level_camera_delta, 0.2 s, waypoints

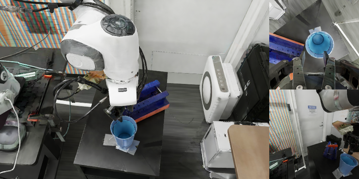R -33 628 370, 0 100 -2, -66 -1 -75, 47. Camera 821, 0 80 60, 100 0 0

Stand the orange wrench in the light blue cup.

R496487570502500501504
